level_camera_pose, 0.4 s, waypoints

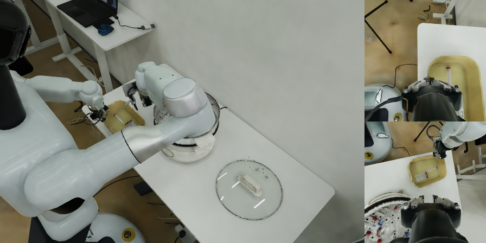R -172 900 878, -21 88 43, -33 -48 81, 25. L -403 1106 948, -6 96 29, 75 -15 64, 4. Camera 1153, 0 76 65, 100 0 0
R457725470479588543467452581025 L399776487494596529575485564004

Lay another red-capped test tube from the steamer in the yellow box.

R483732464493595530421476556017 L399776487494596529575486564000
